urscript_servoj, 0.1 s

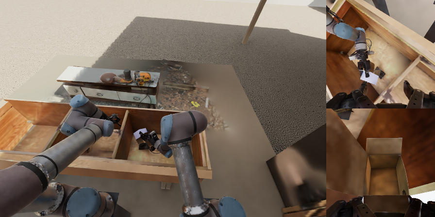R joints 109 -31 104 -64 61 -150, 570 166 276, 66 74 -13, -57 61 56, 77. L joints 84 -98 130 -130 -110 -48, 409 310 542, 10 -35 -93, -65 69 -33, 78. Camera -75 -1 1329, 66 1 -75, 5 -100 3
servoj([1.9092, -0.5365, 1.8114, -1.1172, 1.0601, -2.6119]) # right
rq_move(30) # right
servoj([1.4652, -1.7055, 2.2744, -2.2750, -1.9158, -0.8445]) # left
rq_move(29) # left

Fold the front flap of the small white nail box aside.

servoj([1.8777, -0.6208, 1.8611, -1.0143, 0.9768, -2.5184]) # right
rq_move(32) # right
rq_move(30) # left
